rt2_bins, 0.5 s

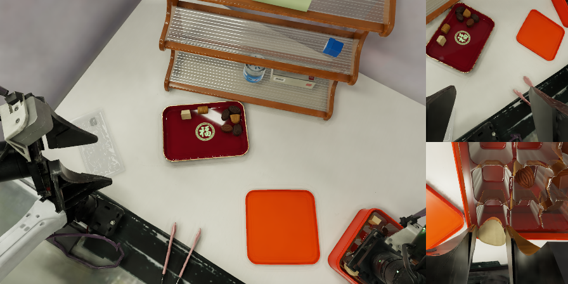R 230 -340 75, 20 -3 -98, -16 -99 0, 33. L 135 213 319, 70 -56 -44, -50 -83 24, 86. Camera 150 -2 761, 23 14 -96, 51 -86 0

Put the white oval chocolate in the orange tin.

0 128 128 127 128 128 128 178 128 128 128 128 128 128 0
